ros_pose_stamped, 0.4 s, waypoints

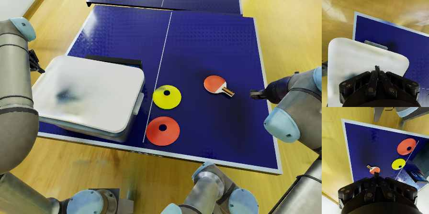R 370 -366 408, 45 1 -89, 2 100 2, 0. L 566 582 348, 8 -25 -97, 100 5 7, 0. Camera -3 5 979, 50 1 -87, 0 -100 -1
right_pose: {position: {x: 0.3698, y: -0.3656, z: 0.4078}, orientation: {x: 0.012, y: 0.972, z: 0.006, w: 0.234}}
right_gripper: {position: 0.0004}
left_pose: {position: {x: 0.5659, y: 0.5821, z: 0.3482}, orientation: {x: 0.685, y: 0.716, z: -0.063, w: 0.115}}
left_gripper: {position: 0.0000}

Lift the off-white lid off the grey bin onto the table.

right_pose: {position: {x: 0.3699, y: -0.3656, z: 0.4078}, orientation: {x: 0.012, y: 0.972, z: 0.006, w: 0.234}}
right_gripper: {position: 0.0000}
left_pose: {position: {x: 0.5749, y: 0.6376, z: 0.3158}, orientation: {x: 0.750, y: 0.641, z: -0.078, w: 0.144}}
left_gripper: {position: 0.0001}
